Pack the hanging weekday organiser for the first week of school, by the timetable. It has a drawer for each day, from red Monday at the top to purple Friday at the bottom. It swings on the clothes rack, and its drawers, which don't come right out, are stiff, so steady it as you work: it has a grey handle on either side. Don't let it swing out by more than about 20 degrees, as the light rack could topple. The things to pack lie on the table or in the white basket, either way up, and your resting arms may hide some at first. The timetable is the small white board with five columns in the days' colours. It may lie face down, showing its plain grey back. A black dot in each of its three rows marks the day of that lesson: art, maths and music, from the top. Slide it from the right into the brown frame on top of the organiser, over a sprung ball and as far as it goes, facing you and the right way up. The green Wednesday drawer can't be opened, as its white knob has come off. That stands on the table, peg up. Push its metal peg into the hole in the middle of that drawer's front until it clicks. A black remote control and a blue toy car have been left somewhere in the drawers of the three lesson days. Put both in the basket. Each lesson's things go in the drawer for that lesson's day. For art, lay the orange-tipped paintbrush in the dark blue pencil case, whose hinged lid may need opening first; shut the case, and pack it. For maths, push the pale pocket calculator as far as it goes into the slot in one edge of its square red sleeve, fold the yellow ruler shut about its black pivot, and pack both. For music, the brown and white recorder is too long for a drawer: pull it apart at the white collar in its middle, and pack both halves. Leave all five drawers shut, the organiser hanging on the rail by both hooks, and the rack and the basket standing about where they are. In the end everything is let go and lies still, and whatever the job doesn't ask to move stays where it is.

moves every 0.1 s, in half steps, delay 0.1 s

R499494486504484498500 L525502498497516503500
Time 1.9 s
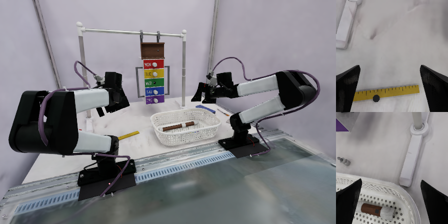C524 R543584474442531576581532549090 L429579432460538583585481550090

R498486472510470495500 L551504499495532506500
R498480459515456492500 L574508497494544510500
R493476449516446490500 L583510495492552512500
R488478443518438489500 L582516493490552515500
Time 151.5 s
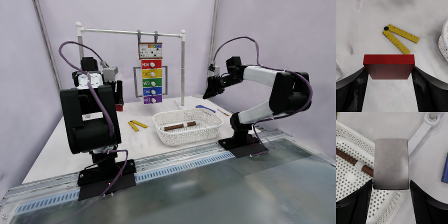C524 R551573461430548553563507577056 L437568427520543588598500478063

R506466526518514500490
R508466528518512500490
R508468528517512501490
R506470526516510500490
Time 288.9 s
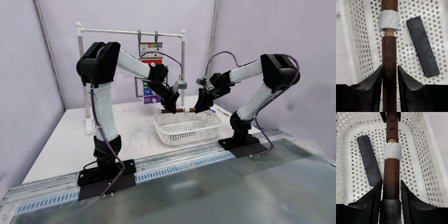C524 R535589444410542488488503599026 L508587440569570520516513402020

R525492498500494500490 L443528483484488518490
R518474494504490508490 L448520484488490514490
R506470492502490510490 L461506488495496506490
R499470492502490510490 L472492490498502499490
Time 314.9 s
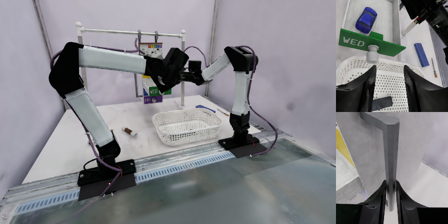C524 R495559502411500546546499589012 L497540435485522596583450525039

R500500494 L453506544449510551500
R500500494 L458546559445518550500
R500500494 L473556553449522541500
R500500494 L485552558454524532513
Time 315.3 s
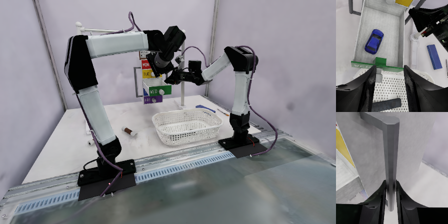C524 R495559502411500546546499589012 L487540445478539589589472535039

R500500494 L495540559460526526513
R498500496 L495536564463524521510
R500500497 L500528547473522516500
L503526537476520513500
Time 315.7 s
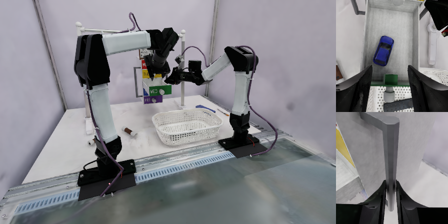C524 R495559501411500546546500589012 L484545455478553582593486533052

L505520531480520512500
L503512534484516510500
L500514534485514508500
L501514527487512510500
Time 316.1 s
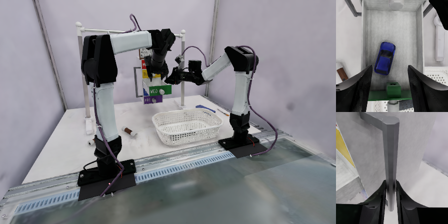C524 R495559501411500546546500589012 L483547459481559578595492529052

L503510524488512508500
L505508522491510508500
L503510521492510506500
L503510521492508506500
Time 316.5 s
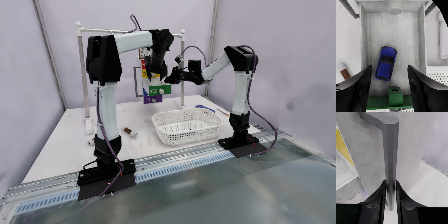C524 R495559501411500546546500589012 L482549462481563576596496527052

L502508520493508505500
L504504517495506503500
L507504511497506503500
L506502508499506502500
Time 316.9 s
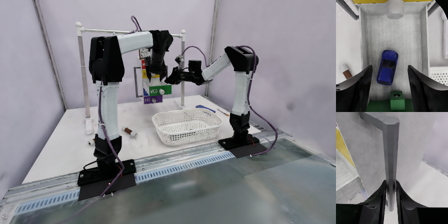C524 R495559501411500546546500589012 L481549463481565574596498526052

L508500509
L508500509
L506500508
L506500508
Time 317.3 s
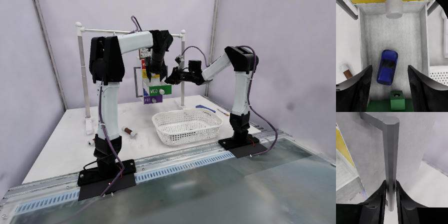C524 R495559501411500546546500589012 L482550463482565574597499525052

L505500507
L505498507
L503496505
L503496505
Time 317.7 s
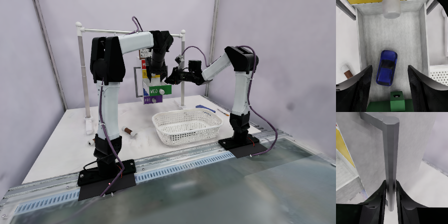C524 R495559501411500546546500589012 L482550464482565573597500523052

L502496504
L502496504
hold
hold
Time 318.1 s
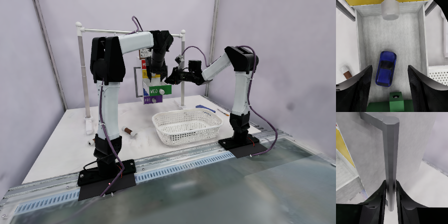C524 R495559501411500546546500589012 L482550464483565574597499524052

hold
L499512502502498501506
L497524503502498501506
L496536502
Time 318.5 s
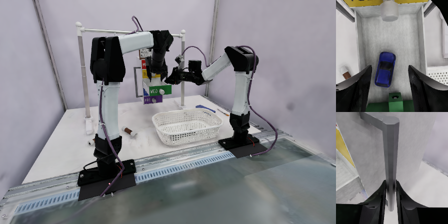C524 R495559501411500546546500589012 L483550465483564575597498524057

L493544496
L491526495
L491514495
L491506495506498500500
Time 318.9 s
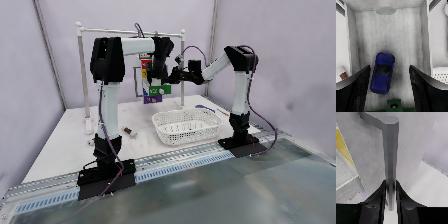C524 R495559501411500546546500589012 L483557466482565573597500524057

L491510492
L489510488
L489504488
L489504488
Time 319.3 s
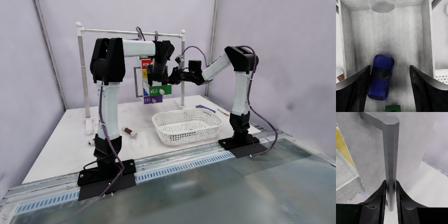C524 R495559501411500546546500589012 L483561466482566573597500524057

L489500488
L489496488
L489494488
L489494488
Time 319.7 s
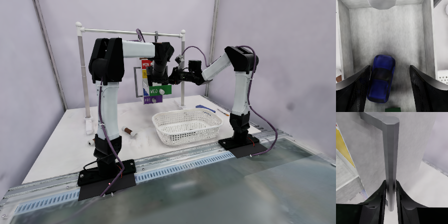C524 R495559501411500546546500589012 L483562466482565574597499524057

L488494487
L489494488
L491494492
L494496495
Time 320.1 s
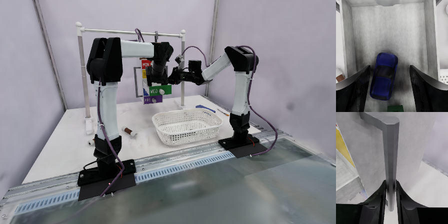C524 R495559501411500546546500589012 L482561465483564575597499524057

L497500497
hold
hold
hold
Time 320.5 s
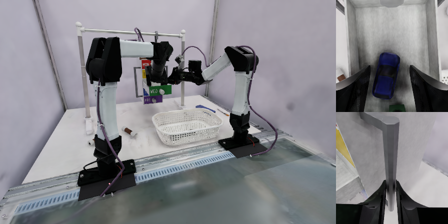C524 R495559501411500546546500589012 L482560465481564575597499525057

hold
L501502498498500499460
L501502498498500499460
L500502500498500499460
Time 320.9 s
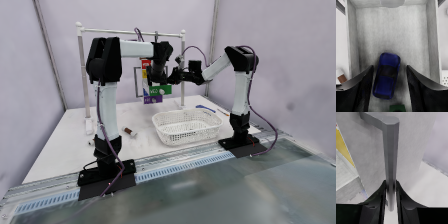C524 R495559501411500546546500589012 L482560465481563575597499525032

L501504498498500499468
L501502498498500499468
L503502500498500499468
L501476498
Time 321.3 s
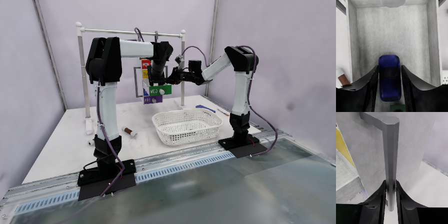C524 R495559501411500546546500589012 L481560465481564575597500525032

L501450498
L504426498
L510416501
L535432474498510493490
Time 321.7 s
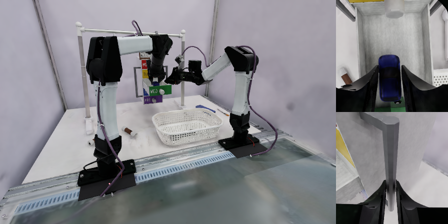C524 R495559501411500546546500589012 L481548465482561577597497525032

L558448447496518492490
L573472426494520495490
L577478418495518496490
L567474421500514497490
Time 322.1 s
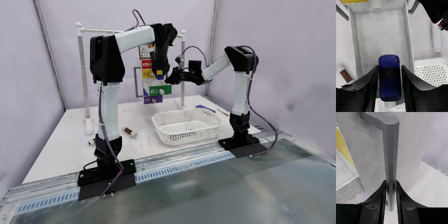C524 R495559501411500546546500589012 L492543456491563577599496515032

L534478448503506497490
L524488450505498504490
L524496447505496512490
L532506435506494518490
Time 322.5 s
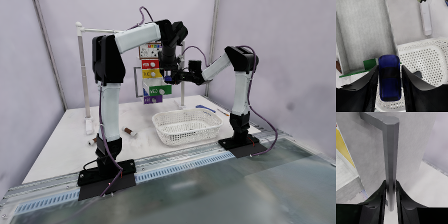C524 R495559501411500546546500589012 L499543447493564576599498510032

L527506450504496514490
L522528468506490515490
L517552483506484518490
L527574481508482522490
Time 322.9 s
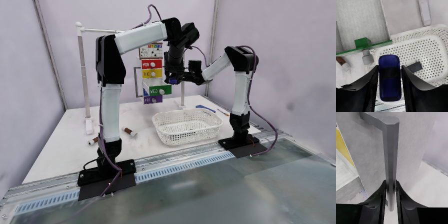C524 R495559501411500546546500589012 L504544439491562578600503510032

L534596482505484522490
L532602493504482519490
L523600504508478515490
L514566512511480509490
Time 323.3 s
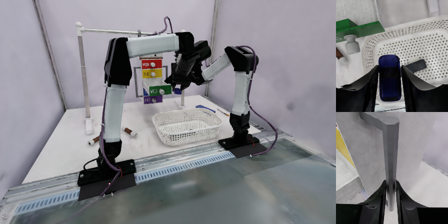C524 R495559501411500546546500589012 L510558435481562576598513514032

L516566521510480503490
L522568529508478496490
L523584538508476494490
L518572531505480497490
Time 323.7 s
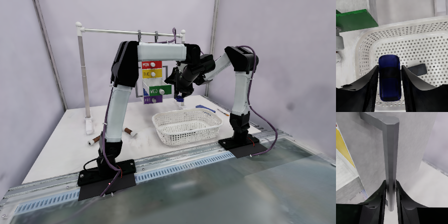C524 R495559501411500546546500589012 L513567436476561575597512522032

L515574539505478494490
L514570546505476491490
L517582554505472488490
L512570544502478491490
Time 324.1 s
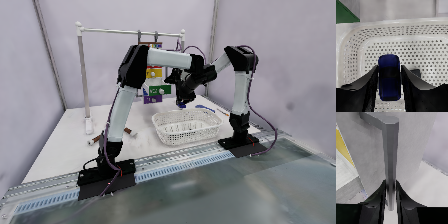C524 R495559501411500546546500589012 L515577441470562573595509531032

L516572543502480488490
L522566542503480484490
L527578546503476481490
L520570538500480487490
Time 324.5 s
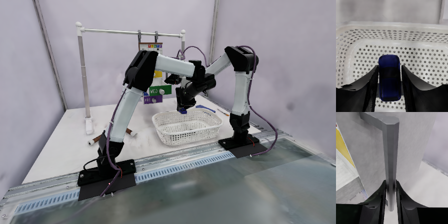C524 R495559501411500546546500589012 L516587446466562571592505540032

L517576530499484489490
L514570520501490490490
L513554516501492490490
L505568510500494494490
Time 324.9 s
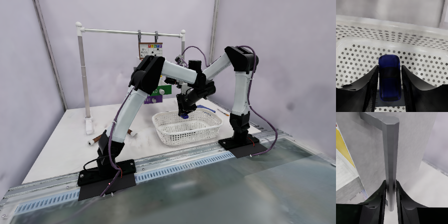C524 R495559501411500546546500589012 L519595449466563569590500545032

L499574507
L496576505
L498562506
L498554506
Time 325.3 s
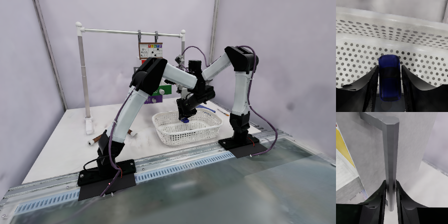C524 R495559501411500546546500589012 L519602449466564569589499545032

L498548506
L493548505
L492546504
L490548502496496505490
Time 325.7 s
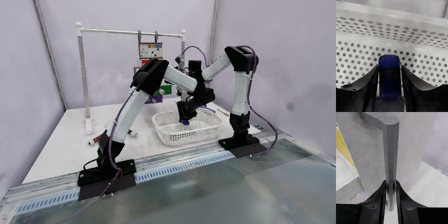C524 R495559501411500546546500589012 L520605450467564569589498545032

L492546504496496505490
L492548501496498505490
L492546501496498505490
L489540501
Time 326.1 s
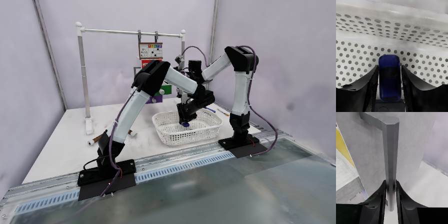C524 R495559501411500546546500589012 L520608450466564569589498545032

L492534501
L490530502496498505490
L489530501496498505490
L489530501496498505490
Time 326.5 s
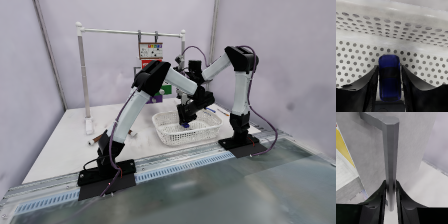C524 R495559501411500546546500589012 L520608450467564569589497545032

L489530501496498505490
L490526499496498505490
L493518499
L498506499
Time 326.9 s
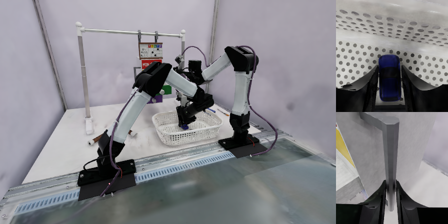C524 R495559501411500546546500589012 L518612450464564568589500546032

hold
hold
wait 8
L500496500500500500516
L500496500500500500516
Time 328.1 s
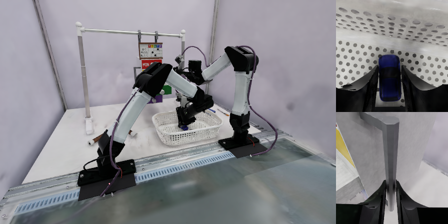C524 R495559501411500546546500589012 L518612450464564568589500546032

L500496500500500500516
hold
hold
hold
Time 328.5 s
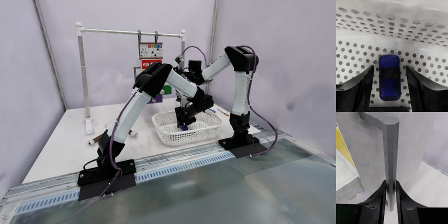C524 R495559501411500546546500589012 L518612450464564568589500546047

hold
L500470500
L500442500
L500416500
L500398500
L500396469504510498500
L502400439506518500500
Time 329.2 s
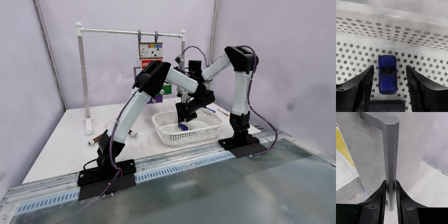C524 R495559501411500546546500589012 L519603451465564568589500546047

L498422412507526501500
L503446398510534503500
L499468399510536506500
L501480440512526505500
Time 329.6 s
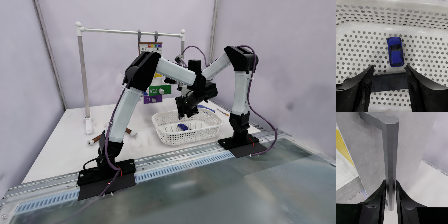C524 R495559501411500546546500589012 L519594435475564573594499533047

L483470462516524500500
L462460471518526500500
L442456466518528500500
L438442484520528498500
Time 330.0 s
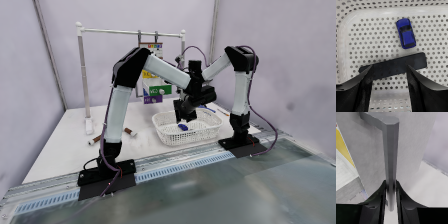C524 R495559501411500546546500589012 L512593426483562576598500522047

L440444499521526497500
L430454511518524500500
L445468516514518502500
L445468519513516503500
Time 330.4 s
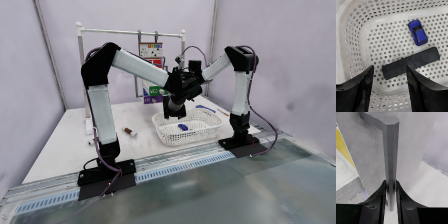C524 R495559501411500546546500589012 L501586424493558581599496511047

L445470516512518502500
L430476511509522502500
L445476509507518501500
L450472510507520501500
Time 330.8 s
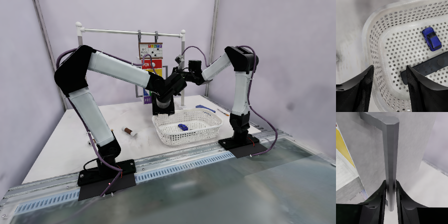C524 R495559501411500546546500589012 L489582426497554584600496506047

L451476508506524502500
L431486507506526505500
L448484506506522502500
L454484508506526502500
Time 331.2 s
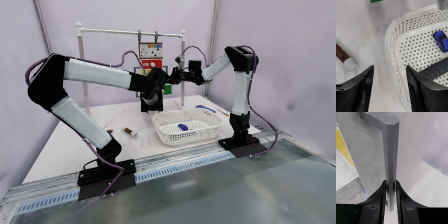C524 R495559501411500546546500589012 L477578426502552585600495501047

L454490508506528505500
L435500508506528505500
L454496505507528504500
L461496506509532502500
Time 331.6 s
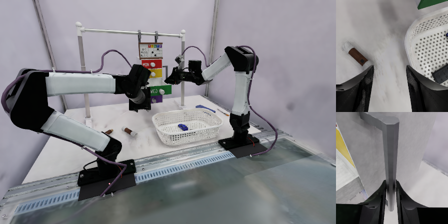C524 R495559501411500546546500589012 L464577426505551586600495497047

L462504507507536504500
L444514507507534504500
L462506507510532503500
L474510506510540503500
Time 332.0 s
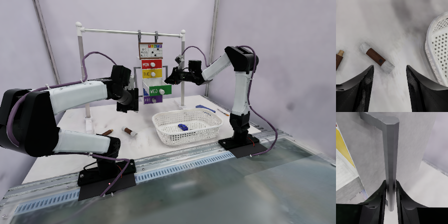C524 R495559501411500546546500589012 L450579426506551586600496495047

L477518509510544503500
L455526509513542503500
L473514511516538503500
L481514513519544503500
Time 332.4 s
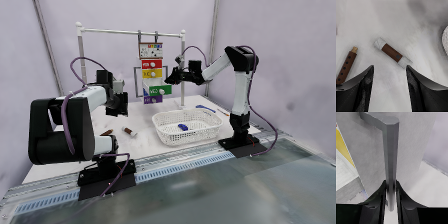C524 R495559501411500546546500589012 L439584425511553584599495491047

L481516516520548504500
L459528515520542504500
L468524513519538506500
L474522515522542505500
